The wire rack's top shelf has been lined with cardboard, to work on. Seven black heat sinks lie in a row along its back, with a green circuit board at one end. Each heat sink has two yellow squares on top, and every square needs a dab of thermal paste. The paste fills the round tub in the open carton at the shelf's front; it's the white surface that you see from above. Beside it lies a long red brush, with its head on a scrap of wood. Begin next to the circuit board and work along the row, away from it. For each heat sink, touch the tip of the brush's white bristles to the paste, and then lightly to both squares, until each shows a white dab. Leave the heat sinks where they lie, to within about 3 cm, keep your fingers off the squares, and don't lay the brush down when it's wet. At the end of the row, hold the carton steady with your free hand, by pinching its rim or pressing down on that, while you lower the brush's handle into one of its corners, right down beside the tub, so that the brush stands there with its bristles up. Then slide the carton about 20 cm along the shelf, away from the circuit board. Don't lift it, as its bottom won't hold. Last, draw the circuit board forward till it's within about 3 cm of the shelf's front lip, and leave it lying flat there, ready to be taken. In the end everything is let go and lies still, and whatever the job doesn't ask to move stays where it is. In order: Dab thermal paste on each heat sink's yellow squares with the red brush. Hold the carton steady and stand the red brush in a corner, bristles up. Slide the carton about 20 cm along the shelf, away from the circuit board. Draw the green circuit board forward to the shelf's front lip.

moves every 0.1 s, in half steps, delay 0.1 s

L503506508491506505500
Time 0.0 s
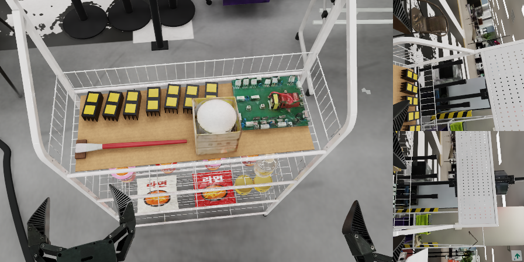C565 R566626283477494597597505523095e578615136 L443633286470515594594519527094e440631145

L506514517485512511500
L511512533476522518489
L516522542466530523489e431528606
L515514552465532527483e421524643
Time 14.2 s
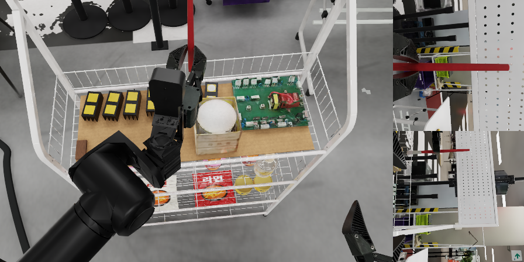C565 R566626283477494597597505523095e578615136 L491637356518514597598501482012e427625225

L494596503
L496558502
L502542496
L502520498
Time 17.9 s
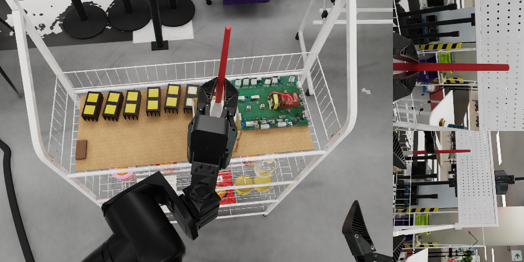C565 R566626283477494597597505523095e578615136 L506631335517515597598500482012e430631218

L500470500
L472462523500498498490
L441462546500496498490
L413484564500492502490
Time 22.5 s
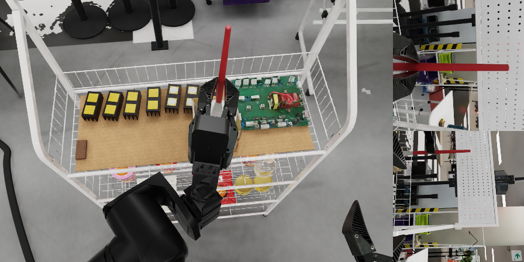C565 R566626283477494597597505523095e578615136 L507631335517516597599500483012e431632217

L462462518500498500490
L426462537502496498490
L394486550502490500490
L386504555500486500490
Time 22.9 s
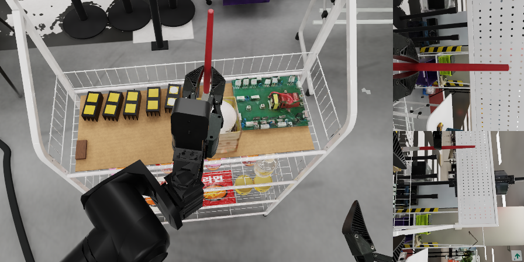C565 R566626283477494597597505523095e578615136 L497626339515516598599500485012e428630218

L388540553498484500490
L394558550500486500490e494506481
L403582542498488502490e502512480
L408586539498486500490
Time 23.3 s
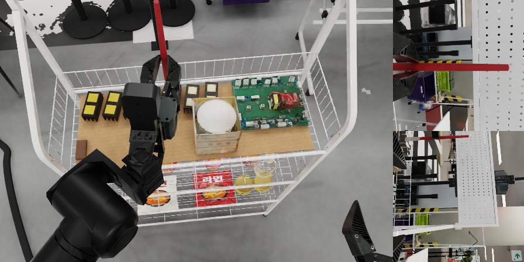C565 R566626283477494597597505523095e578615136 L476633350506515599600500494012e424629215

L441584524498492500490
L471580511
L492560503
L498542500
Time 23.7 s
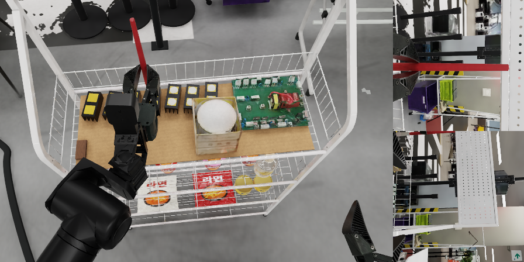C565 R566626283477494597597505523095e578615136 L465650354501515599600500499012e426631213

L502520500
L500514500
L502492502
L502476504
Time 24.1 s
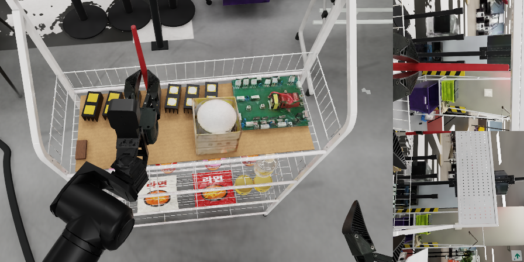C565 R566626283477494597597505523095e578615136 L465651354502516599600500499012e428631215

L500478540
L497486574
L497510552
L496526518
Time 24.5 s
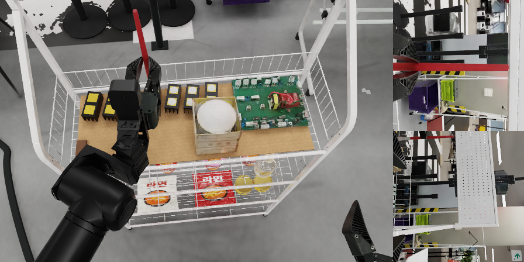C565 R566626283477494597597505523095e578615136 L465649364502515599600499498012e430630220

L498528500
L500516500
L502488500
L502466498
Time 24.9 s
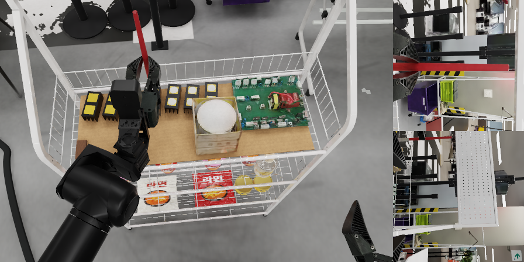C565 R566626283477494597597505523095e578615136 L465651363502516599600500499012e431630221

L522434484
L543412472502504500490
L573408455502512498490
L582414446502512500490
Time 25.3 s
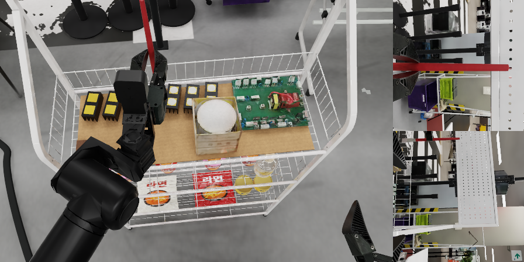C565 R566626283477494597597505523095e578615136 L473637358504516599600500496012e429629220

L595428437502512500490
L604444430500514500490
L610472425500514498490e530522485
L612488423502512498490e540528480
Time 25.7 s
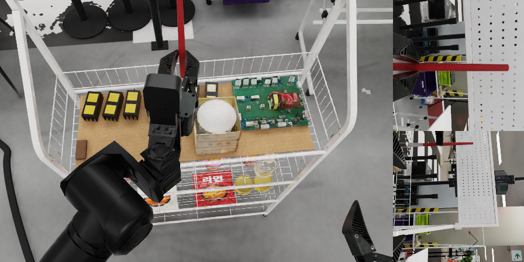C565 R566626283477494597597505523095e578615136 L490626346511516598599500489012e429630219

L589522439498510500490
L563534456498508500490
L528526479
L513512493
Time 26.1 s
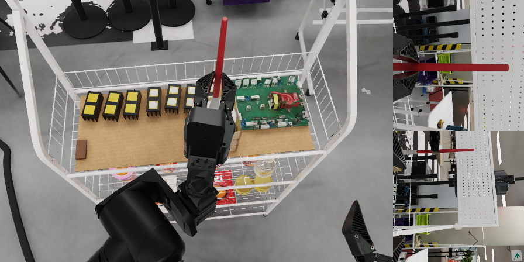C565 R566626283477494597597505523095e578615136 L507629334518516597598500482012e434634215

hold
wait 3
L500510500
L500520500
L500522498
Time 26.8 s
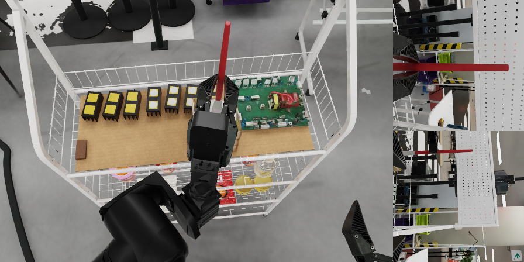C565 R566626283477494597597505523095e578615136 L506630335517515597598500483012e435634215

L500516498
L500490498
L500470498
L463462510500496500490
